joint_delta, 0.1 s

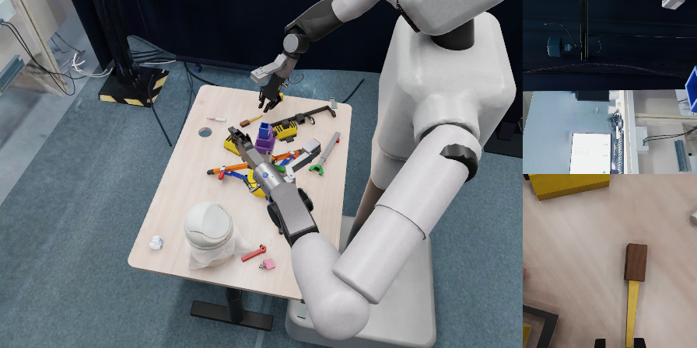R joints 47 65 -94 -68 47 3 27, 414 -378 59, 35 33 -88, 78 -63 7, 19. L joints -55 56 105 -111 24 16 32, 418 13 339, 68 -73 -2, -6 -3 -100, 17. Camera 214 696 1121, 11 -59 -80, -98 -19 0

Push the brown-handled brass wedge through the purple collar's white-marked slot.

R506501498479495538475499 L500500500500500500500501
